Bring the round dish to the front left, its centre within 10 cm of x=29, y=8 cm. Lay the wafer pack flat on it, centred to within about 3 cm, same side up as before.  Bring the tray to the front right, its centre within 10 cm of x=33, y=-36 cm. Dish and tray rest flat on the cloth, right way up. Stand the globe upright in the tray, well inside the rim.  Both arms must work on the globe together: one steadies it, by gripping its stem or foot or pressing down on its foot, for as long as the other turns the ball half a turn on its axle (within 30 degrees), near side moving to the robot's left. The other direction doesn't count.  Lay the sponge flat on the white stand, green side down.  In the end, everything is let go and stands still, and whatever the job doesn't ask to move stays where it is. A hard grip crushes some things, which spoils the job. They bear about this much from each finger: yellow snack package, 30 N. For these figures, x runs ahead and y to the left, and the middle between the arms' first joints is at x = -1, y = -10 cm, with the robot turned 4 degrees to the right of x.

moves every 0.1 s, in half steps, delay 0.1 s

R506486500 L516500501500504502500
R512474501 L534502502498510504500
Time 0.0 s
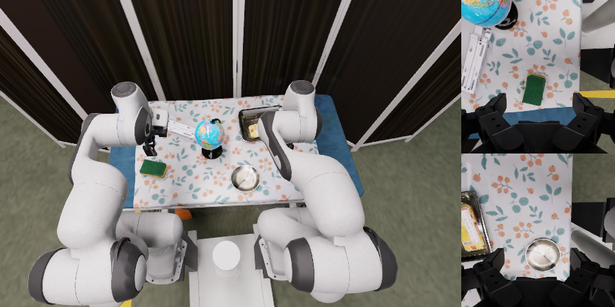C562 R553736385501600498502498400085e556649268 L428732382501600502502502400085e431650262

R548460505 L576512504496520506500
R584450505 L614522507494530508500
R624458507 L646544508491536510460
R646470508 L660564511487538509460
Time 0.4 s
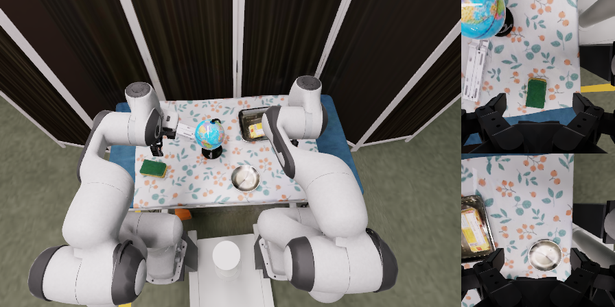C562 R558731387501600500501500400085e556649268 L437733382497600502491501400084e431649263

R654492509 L663582516485538509460
R654510511494498498500 L659592517484538507460
R635534516492498498500 L657596519482536507465
R619552521492498498500 L657596519480536507477
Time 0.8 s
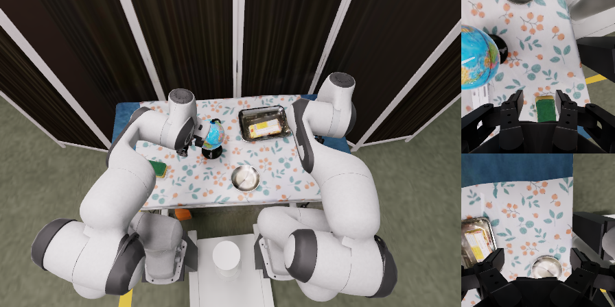C562 R580728387500600501500501400085e556649269 L459743382489599500470497405036e431645273

R583558521492496496500 L657598519480536507491
R555556517492496496500 L657598521480536507500
R533540514494496496500 L653600521479536509500
R521524509496496496500 L649602523481538511500
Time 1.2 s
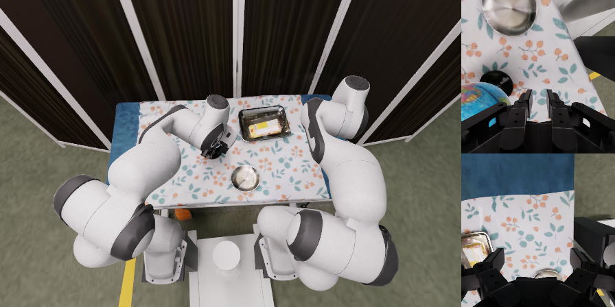C562 R591735389500600500500500400085e557646276 L482755383485599494452488413020e436642293

R518512505498496496500 L649606525481538511500
R518508503 L651608525481538511500
R518506503 L651612523479536509500
R518506501 L651614523477536509500
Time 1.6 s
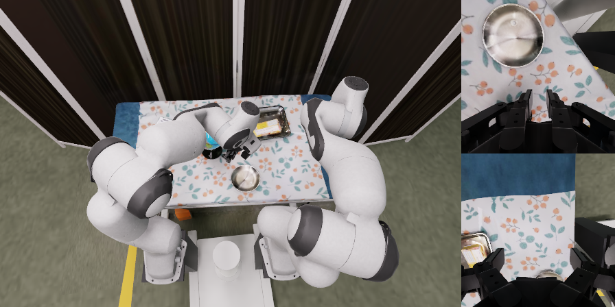C562 R591736390500600499500499400085e558645278 L503768384479597491436479426020e445645316

R514506501 L645618520477536511500
R510506503 L639620520477536513500
R506506502 L623620519479532513500
R504504502 L607618518479530511500
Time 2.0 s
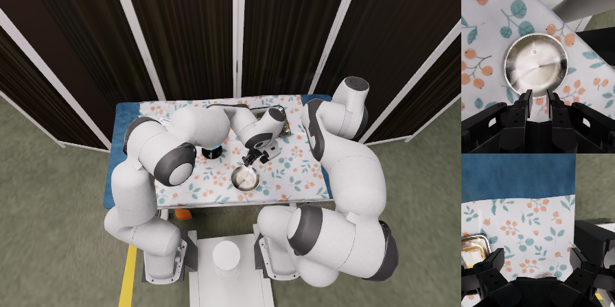C562 R593737389501600499502499400085e557645278 L523783385474596486424471442020e456656338

L577596519483524509500
L551574521487520509500
L525544521494514508500
L509520519498510506500
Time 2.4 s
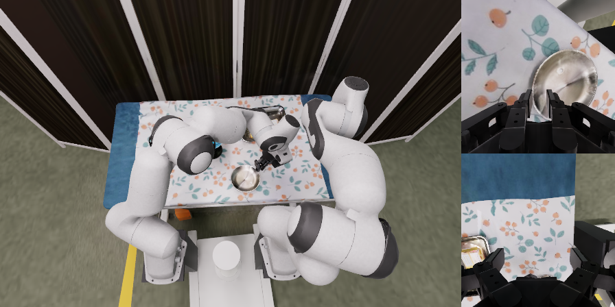C562 R593737390502600499502499400085e558645279 L536797385470594481419465453020e466670350

L501506516500506506500
L495500512502506506500
L495502510502506506500
L494504508502506506500
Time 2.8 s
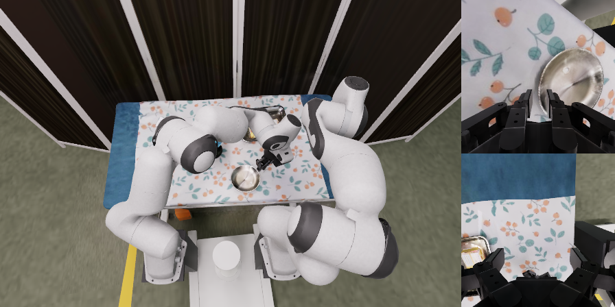C562 R593737390502600499502499400085e558645279 L537798387469593481419464454020e468673351

L496506506502504506500
L498506504
L502506502
L502506502
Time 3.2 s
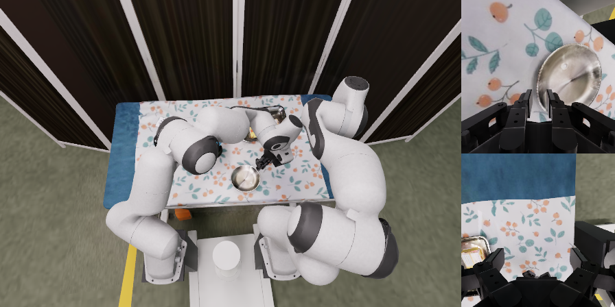C562 R593737390502600499502499400085e558645279 L536798387467593483419462455020e469673351

L502504502
hold
hold
hold
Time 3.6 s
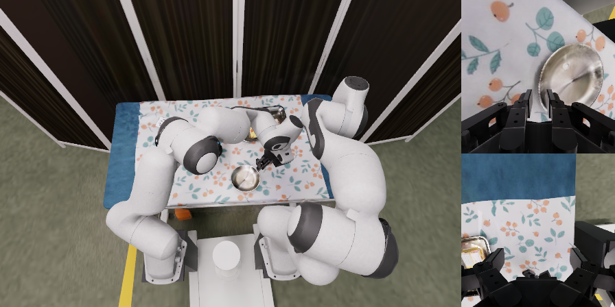C562 R593737390502600499502499400085e558645279 L536799388466593482419462456020e469674351

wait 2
L498504496
L498510496
L498514496
L498518494
L498522494500500498500
L500522496
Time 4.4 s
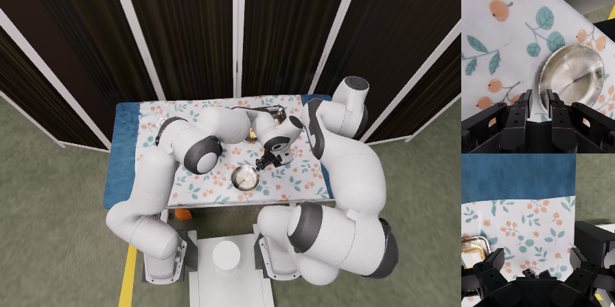C562 R593737390502600499502499400085e558645279 L536800387466592482419461456020e469674351

L502522496
L502522498
L504522500
L504520500
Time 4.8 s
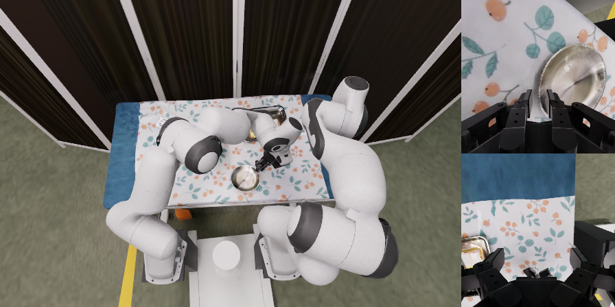C562 R593737390501600498502498400085e558645279 L535802387465592481419461457020e470676352

L504520500
L504520500
L506520500
L506520500
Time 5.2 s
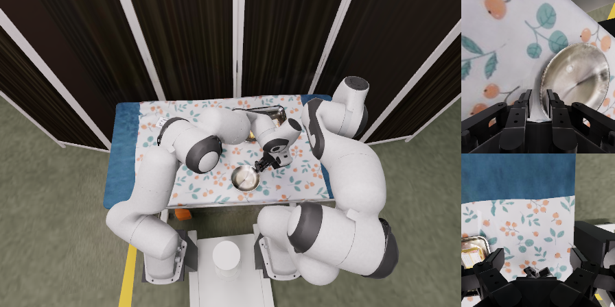C562 R593737390501600498502498400085e558645279 L535804387465592481419461457020e470676353

L506520500
L506520500
L506520500
L506520500
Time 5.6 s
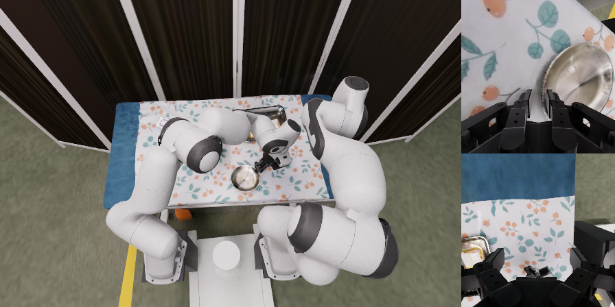C562 R593737390501600498502498400085e558645279 L535806387465592481419461457020e470677353

L506524500
L506528500
L506532500
L500500500500500500500
L500500500
hold
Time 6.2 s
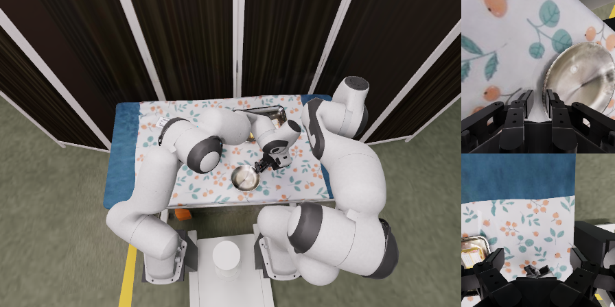C562 R593737390501600499502499400085e558645279 L535806387465592482419461457020e471677353

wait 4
L492502496500496498500
L484500491500492498500
L479502487500492498500
L473502484500492498500
L475506485500492498500
L475508485500492498500
L475510485500492498480
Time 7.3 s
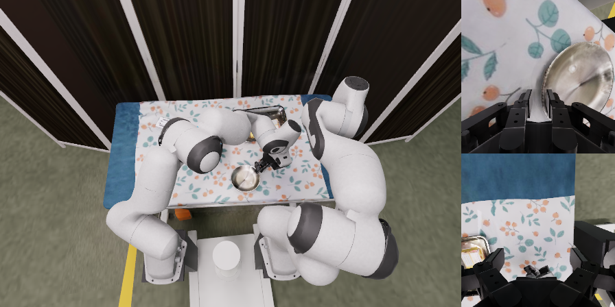C562 R593737390501600499502499400085e558645279 L535806387465592482419460457020e471677353

L473510484500492498480
L473508482500492500481
L479506483500492498494
L485486481500494498500
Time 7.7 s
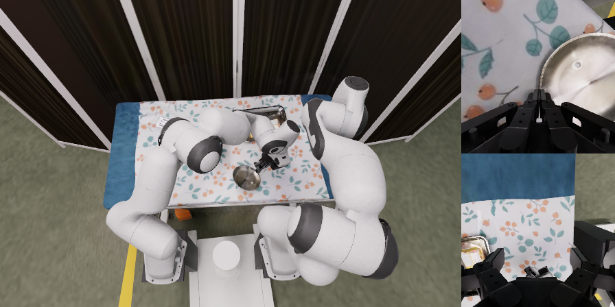C562 R593737390501600499502498400085e558645279 L534807387465592481419460457002e471677353

L485468481500494498500
L485452481500494498500
L483436481500494498499
L461438478500496496499
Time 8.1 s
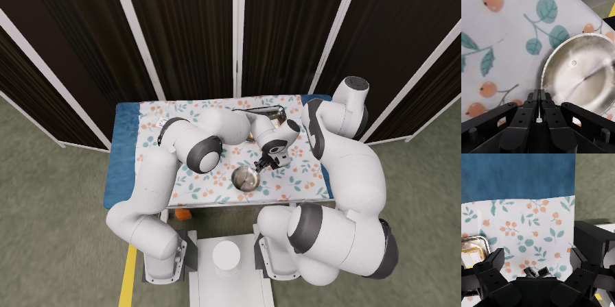C562 R593737390501600499502498400085e558645279 L534805388465592482419461456002e470676352

L438446472500498494499
L406460466
L386474463496498494499
L372482462496498494499
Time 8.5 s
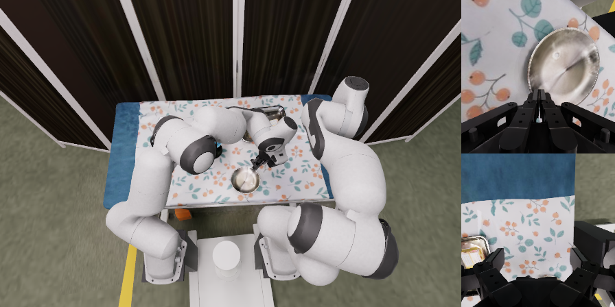C562 R593737390501600499502498400085e558645279 L528799388465592484419462456002e466670350

L370484462496496494499
L370484460498496494499
L372484460498496494499
L374484461
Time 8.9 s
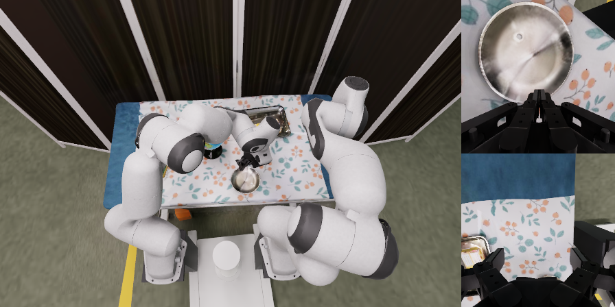C562 R593737390501600499502499400085e558645279 L511799387465592483418461457002e458663346

L374484461
L374484463
L374486463
L374486463
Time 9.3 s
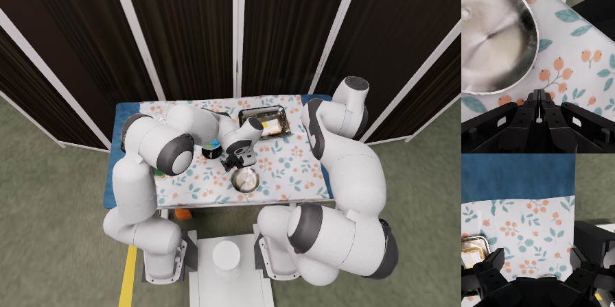C562 R593737390501600499502499400085e558645279 L494799385466592482418461457002e451657342

L374486463
L382488465
L392492466
L426502472
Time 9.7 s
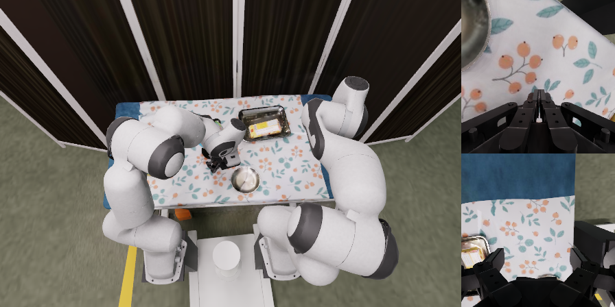C562 R593737390501600499502499400085e558645279 L478799384466592481418461457002e446652337

L455514477
L479522483
L489530487
L491526489
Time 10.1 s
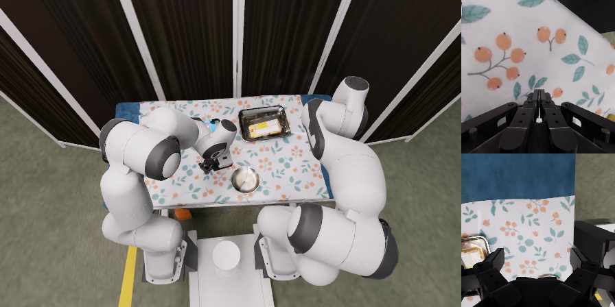C562 R593737390501600499502499400085e558645279 L471800383467593481418462456002e444651335

L493524490
L493518488502498500540
L493514490502498500540
L495510490504498500540
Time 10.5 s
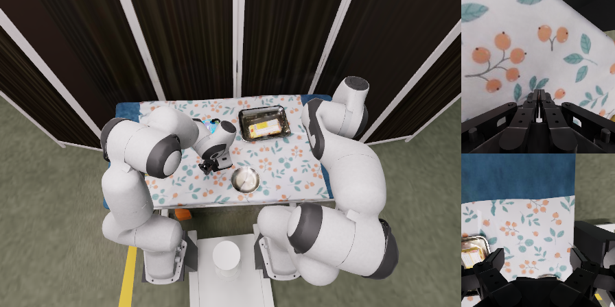C562 R593737390501600499502499400085e558645279 L471802383468593481418463457015e444652337

L495510490504496500528
L495508490502496500517
L493506490502498500505
L494504494
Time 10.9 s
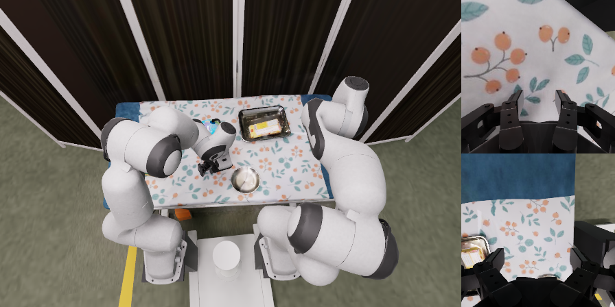C562 R593737390501600499502499400085e558645279 L471803382468593482418463456043e444652337

L496500496
hold
L498496502
L500496502
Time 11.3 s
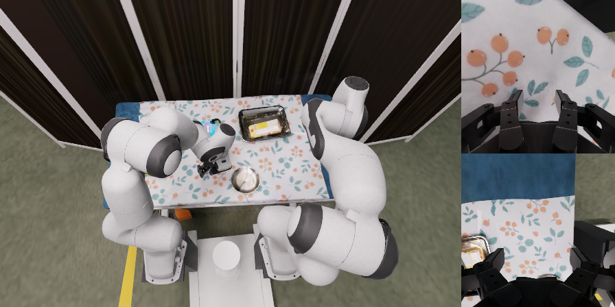C562 R593737390501600499502499400085e558645279 L471804381468593482418463456043e444652337

L500496502
L500496502
L498496502
L498496502
L498496502
L500496502
L500496502
L500496502
L498496502
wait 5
L510468499
L520434499
L568418500498500502477
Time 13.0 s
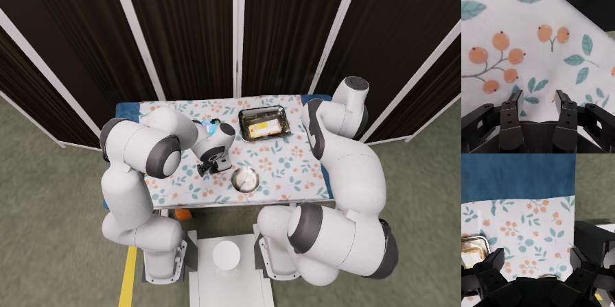C562 R593737390501600499502499400085e558645279 L471802382468593483418464455043e444651336

L614412501496500500477
L658432503496500498478
L684456503494500498493
L694484501492496500500
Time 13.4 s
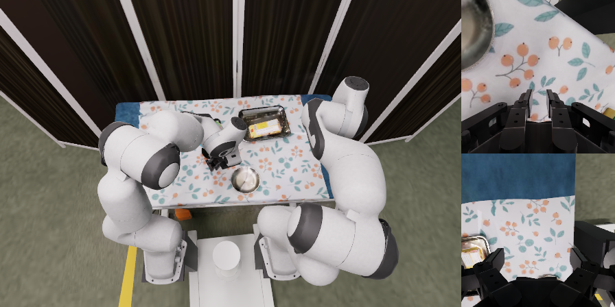C562 R593737390501600499502499400085e558645279 L484790384467593487418465455020e446649330

L698506500488494499500
L700530502484494499500
L700546504484494499500
L680562504484494499500
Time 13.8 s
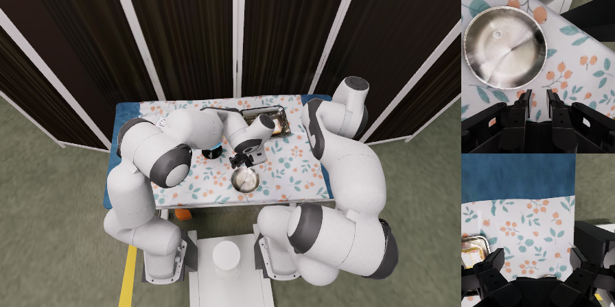C562 R593737390501600499502499400085e558645279 L513786385467594489417466456020e455655336

L662574505486494501500
L618574507488494503500
L580570509490496503500
L546552509492496504500
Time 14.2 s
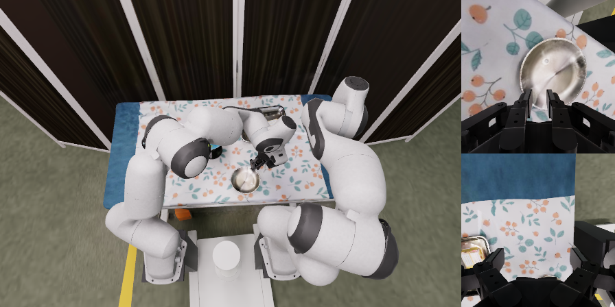C562 R593737390501600499502499400085e558645279 L532794384469594485417466456020e464665346

L524532507494498504500
L516518505496498504500
L512508503
L514508499
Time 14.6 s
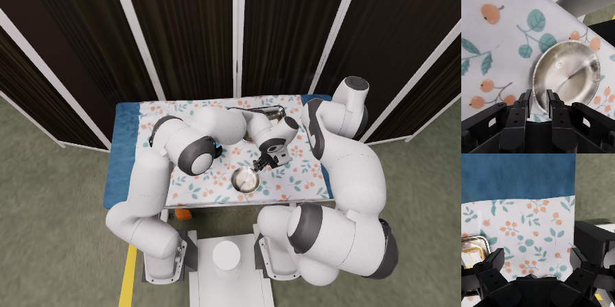C562 R593737390501600499502499400085e558645279 L534797386469594483418465455020e467669349

L512510499
L512512497
L510514499
L508512498
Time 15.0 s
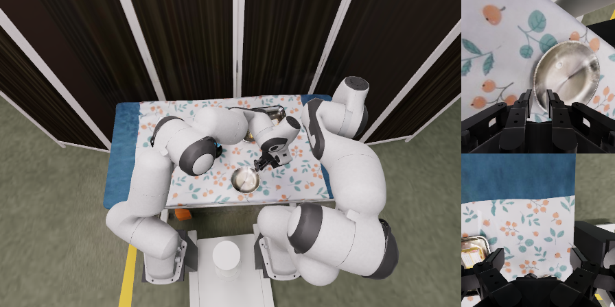C562 R593737390501600499502499400085e558645279 L534797386468593483418464456020e467670349

L504506500
hold
L498494500
L498492500
